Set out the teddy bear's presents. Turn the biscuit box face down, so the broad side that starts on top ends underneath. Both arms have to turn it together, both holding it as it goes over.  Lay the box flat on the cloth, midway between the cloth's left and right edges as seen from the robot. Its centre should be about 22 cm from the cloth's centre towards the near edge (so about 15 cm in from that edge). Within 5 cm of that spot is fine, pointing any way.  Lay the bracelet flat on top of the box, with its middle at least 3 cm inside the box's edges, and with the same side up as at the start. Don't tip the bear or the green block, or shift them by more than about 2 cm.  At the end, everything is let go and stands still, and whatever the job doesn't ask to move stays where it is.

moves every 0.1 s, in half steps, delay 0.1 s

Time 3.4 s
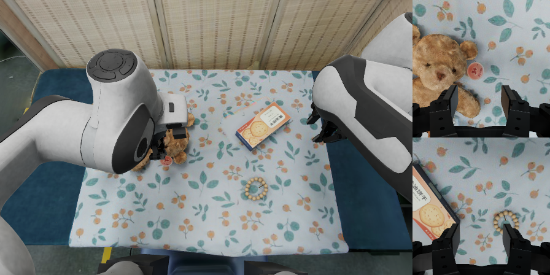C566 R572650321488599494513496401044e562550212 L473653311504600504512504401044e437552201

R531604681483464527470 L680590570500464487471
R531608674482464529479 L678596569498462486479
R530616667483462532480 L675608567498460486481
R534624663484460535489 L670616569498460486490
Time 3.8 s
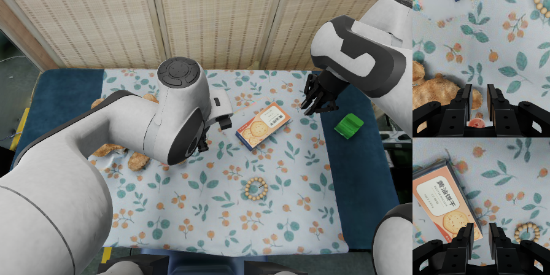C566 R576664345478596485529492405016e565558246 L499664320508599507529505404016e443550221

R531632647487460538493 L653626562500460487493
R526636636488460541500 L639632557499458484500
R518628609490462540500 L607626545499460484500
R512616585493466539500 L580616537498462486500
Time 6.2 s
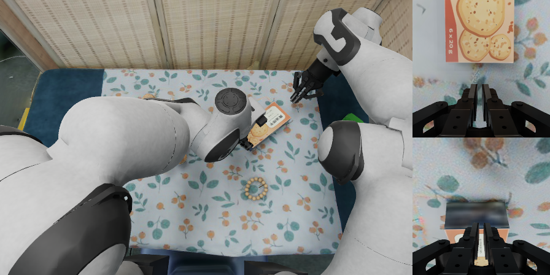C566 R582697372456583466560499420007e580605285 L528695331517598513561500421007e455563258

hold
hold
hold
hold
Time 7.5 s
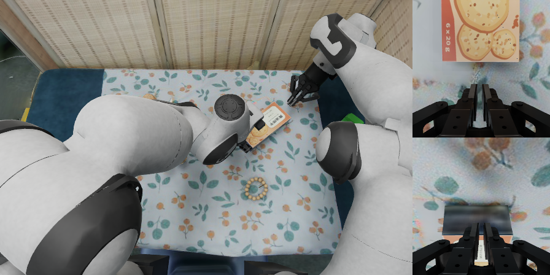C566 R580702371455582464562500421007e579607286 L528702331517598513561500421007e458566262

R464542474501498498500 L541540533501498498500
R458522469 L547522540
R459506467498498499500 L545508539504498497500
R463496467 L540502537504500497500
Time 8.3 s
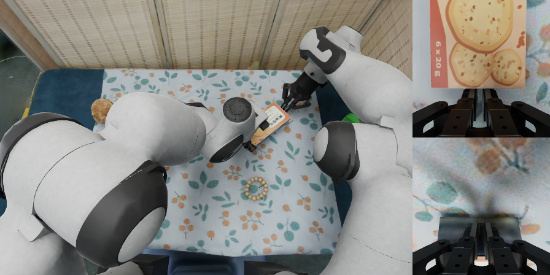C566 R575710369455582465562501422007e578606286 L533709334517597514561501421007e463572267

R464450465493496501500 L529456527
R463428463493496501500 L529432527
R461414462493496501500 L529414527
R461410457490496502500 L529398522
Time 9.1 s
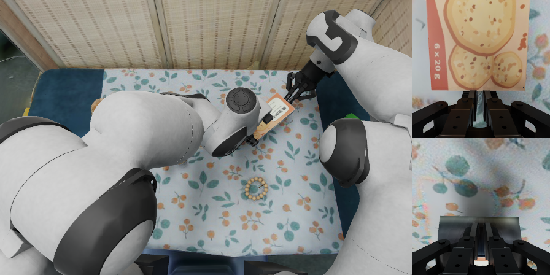C566 R575696371455583467563503422007e577599284 L533700336516598515562502421007e461568264

R462498448486498502500 L528462515500500491500
R463496451486498502500 L530462516500500491500
R462496453487498500500 L532460517501502489500
R463494454487498500500 L532460517503502490500
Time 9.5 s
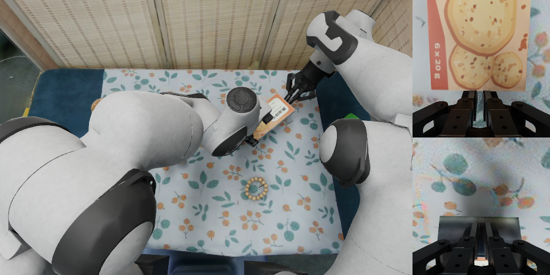C566 R575696370455583467563503422007e577599283 L533700336515598514562502422007e460568264

R463494454487498500500 L532460517503502490500
R463494454487498500500 L532460517503502490500
R463494454487498500500 L532460517503502490500
R463494454487498500500 L532460517503502490500
R457484448486502502500 L523452517504506488500
R453476444485506503500 L515442515506508485500
R440448430481514510500 L495416513512518477500
R429422420478524516500 L476390515516526470500
R412394406474532525500 L459366514522532462500
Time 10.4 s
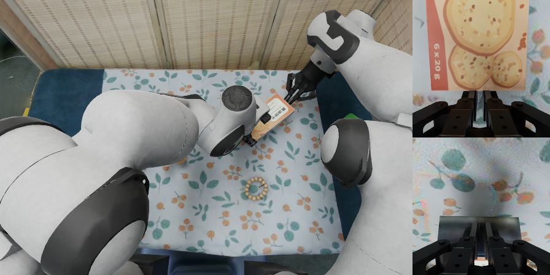C566 R574694369453582467560502420007e577596282 L531698335519597513559499419007e457566263

R418410412475524521500 L463376514521528468500
R405402405475526525500 L460378511525526470500
R414432419479518518500 L473398504522522475500
R400424411470522518500 L473406499518522471500
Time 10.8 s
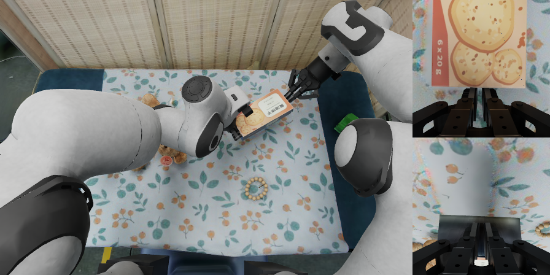C566 R569682364442575470549503413007e578587277 L522685337535593515548496412007e445560257

R413444420472516515500 L478414500513520471500
R398430415464522517500 L470410500508522468500
R410446426468516513500 L480416499505522469500
R402438424457518513500 L476412499494522461500
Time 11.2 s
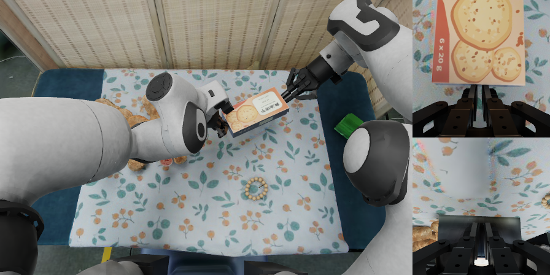C566 R563674359434569469541498409007e577582273 L513677337548587515541493409007e436556250

R397434421446520512500 L473410495482522452500
R390430422435524511500 L469408495471518444500
R389432424429524510500 L469406499466514439500
R391438427427524509500 L473408499461508437500
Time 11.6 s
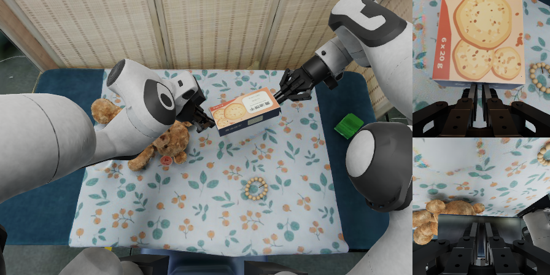C566 R553665353427557463532480407007e577579272 L502670335563578501532476408007e430554245

R397446430426524508500 L482410495459506436500e380534539
R399452429426526508500 L488418493456502434500
R398458428426526508500 L489422490453498435500
R398466428426526508500 L488426489448492436500
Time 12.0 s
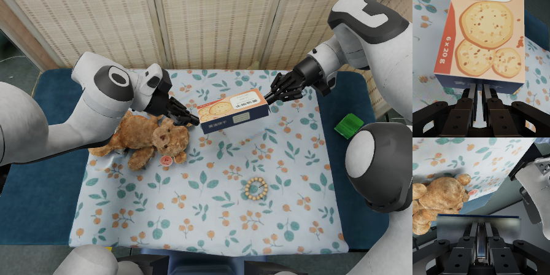C566 R544658347419540457522452415007e576579271 L491664334579560487524450417007e418557247

R397468425427526507500 L489428487447488438500
R399472422425528506500 L490432485445486442500
R400474420426528504500 L492436485445482446500
R402478415426528504500 L496440482445478451500e437534503
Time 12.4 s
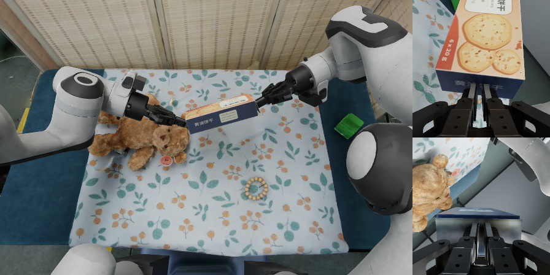C566 R535655342411521459514428432007e576578270 L482661330591537481517426435007e404563250

R405482414427528502500 L497444480444474452500
R409488411428530500500 L501450476444472457500
R410496410427532498500 L506458471442470460500
R414504410429534494500 L510464467442468465500
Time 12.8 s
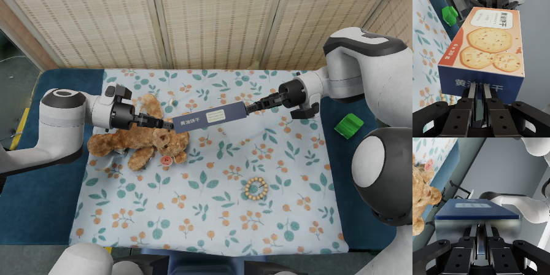C566 R527653336405505468509410458007e575574267 L475659327598517487511408462007e395567249

R416510406428534491500 L512468464442466469500e516478470
R420514404429532490500 L515476458441468474500e535466468
R422518403427530489500 L516482452442470481500
R426524400426528486500 L519492447441476487500
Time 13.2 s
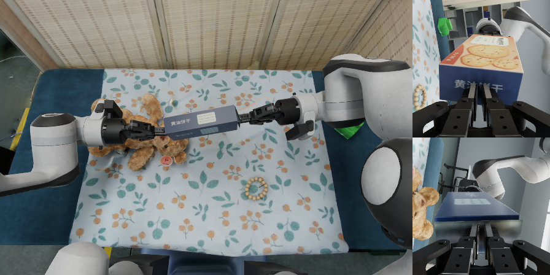C566 R522654329401497485505401487007e573568260 L470660323600503502503400493007e393566245

R431528398427528484500 L519498442440482493500
R438534399426528482500 L522506437438486497500
R440536399426526482500 L524510438439486500500
R446538397427524480500 L528516438438486501500
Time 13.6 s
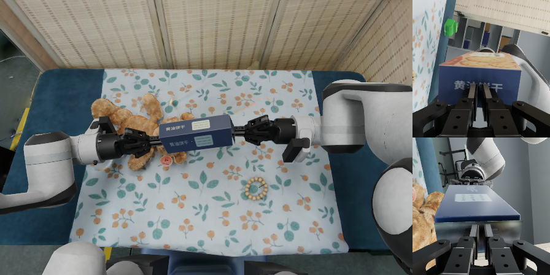C566 R519658321400498501502402520007e571562252 L466663317599503514500403525007e397562241

R449540394427522480500 L531520437439488504500
R455544393427522480500 L533526436437490508500
R459546393427520480500 L538530436438490510500
R464548393426520477500 L541534438437492512500
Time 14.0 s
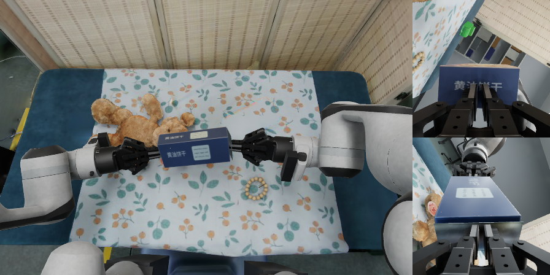C566 R517665313401508514500414551007e568557244 L464669310597512520499417555007e407557239

R467550395426518477500 L544540437438494515500
R469550396426518477500 L547546437437496517500
R473552397428516478500 L549552437438496519500
R474554398428514478500 L551558441436498523500
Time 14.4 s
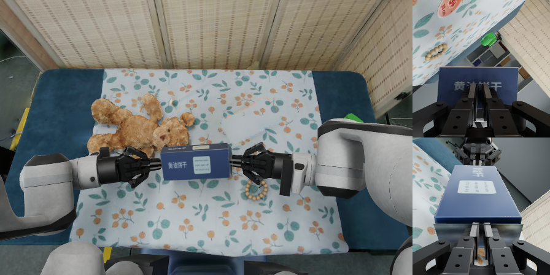C566 R518673304405524520500436577007e565554235 L465675303595525519500439579007e420553238

R477556402426512477500 L553562442438500524500
R480560406426510477500 L556564446437502526500
R481562407426508477500 L557564447438504524500
R486572407427506475500 L561570444440506525500
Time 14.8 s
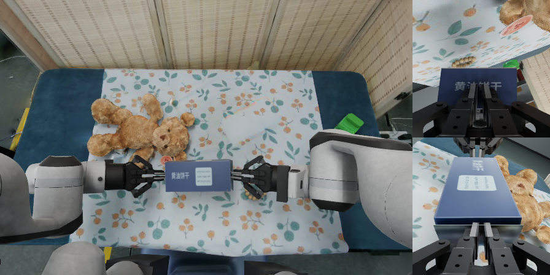C566 R520683296410540519504464593007e563552230 L466686297589543511504469595007e428552239

R489580404429504472500 L566574440441510526500
R491588409444504468500 L569574446458510521500e410528547
R495596416460502468500 L573572452474508516500e404536562
R490588425474500477500 L569562459486506504500
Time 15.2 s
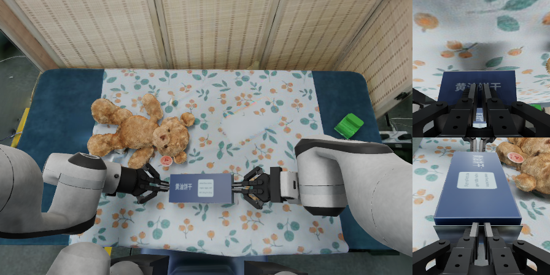C566 R521693288417555510507491599007e561552231 L468699291578562496508496600007e423554242

R485580434481498485500 L564556459490506497500
R480562447486498493500 L559538465494506490500
R479550455491496495500 L555526472495506484500
R474536464494494499500 L552514478498508483500
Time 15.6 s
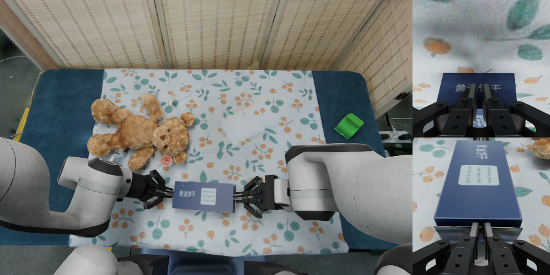C566 R523703283422562508509498600007e561554237 L470708288573568494508501600007e413559249

R473526465496492500500 L552510478498508486500
R470518466495492502500 L550504479499508488500
R468510467495492502500 L548500478501510489500
R468506467495492502500 L547498479501510489500
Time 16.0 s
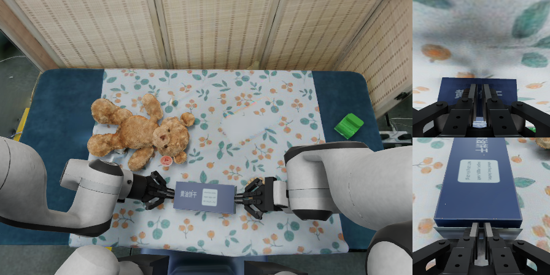C566 R524707283423563508509498600007e562555241 L470710287575566494507502600007e408562252

R466504466495492502500 L547496479501510489500
R466504466496492503500 L547496479501510489500e495512518
R466504466496492503500 L547496479501510489500
R466504466496492503500 L547496479501510489500
R466502466495492502500 L547496479501510489500
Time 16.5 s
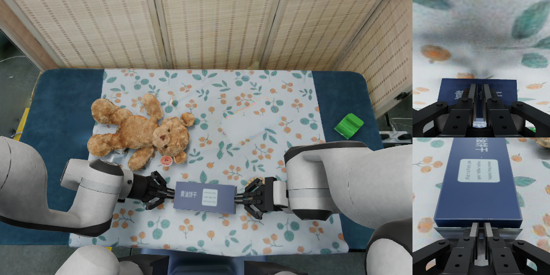C566 R524707283423563508509498600007e562556242 L470711287575566493507502600007e408562252

R466502466495492502500 L547494479501510489500
R466502466495492502500 L547494479501508489500
R472502467495492502500 L540494480501508489500
R481502467495492502500 L533492481501508489500
R501492469495492502500 L511480488501508489500
R522484471496492503500 L489468494501508489500
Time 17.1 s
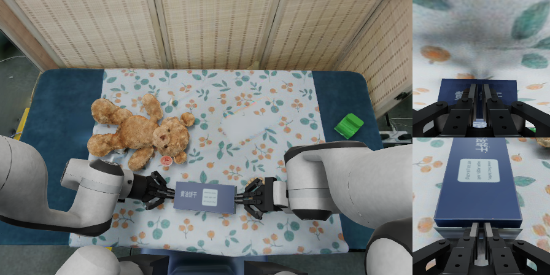C566 R524707283423563508509498600007e562556242 L470711287575566493508502600007e408562252

R534470477514476496500 L473450504501508494500
R545458487532464490500 L458432516502504501500
R543450495549452480500 L450424526502504513500
R539446495558446472500 L448422527505504525500
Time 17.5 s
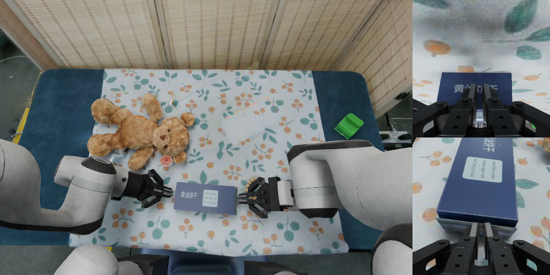C566 R528705283423564504497490599007e562555239 L467706289577563492509501600007e413559248

R535448494561440466500 L449424523503506533500
R535454489561438462500 L450426521503504538500
R532458485558434458500 L451426524504502540500
R531462485556430457500 L451426529505500539500
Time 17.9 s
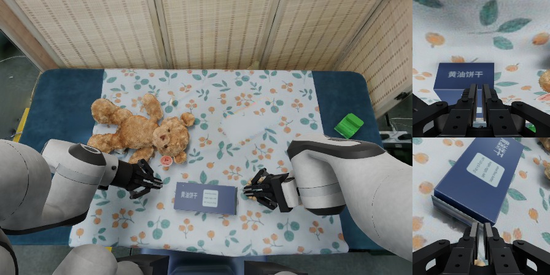C566 R532697288430571504467463587007e560551227 L460697294569572491511501599007e436552238

R530466486555428456500 L453424534507500538509e675522402
R531470489552426457500 L449422537506500535509e643528412
R534476491549426458510 L447424536506502532521
R536478492546424459510 L444426534504502531514
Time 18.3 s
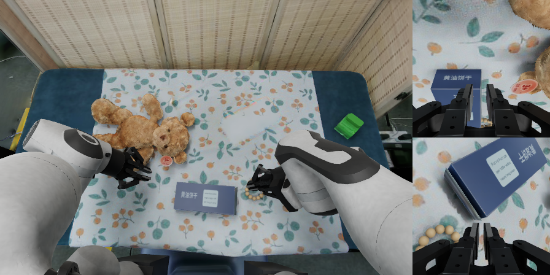C566 R534692291442582502434452557008e557550216 L452687300554584494510501599017e457553227

R537484494544422460514 L443430536505502530528
R536488496543420461507 L441434535503502529519
R537492499538418461513 L441438535503502529533
R535494502536418462508 L439442534501502528526
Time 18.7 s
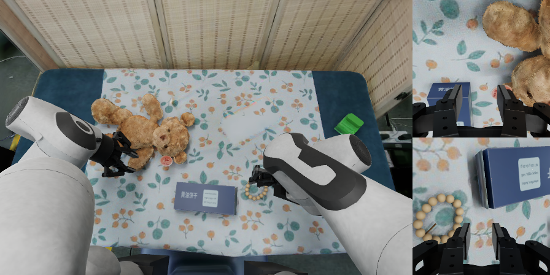C566 R538688293456590501411457516025e556550210 L442678307540592496511499599041e466556221

R536498505533416463511 L438448533501500528531
R534502509530414464506 L436452532499500529522
R533506506528414465509 L438460528499500529521
R532512508525412466500 L439466529500502530512
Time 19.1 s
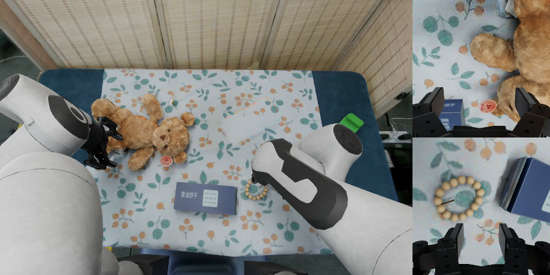C566 R542688295471596499408472471038e555550208 L432671313526596498510499599075e470558221

R529516504519416467500 L449476525500502530508
R527522505515420467500 L454482523500502530500
R525528504510434469500 L461488518500502530500
R523532503507444470500 L465492515500500530500
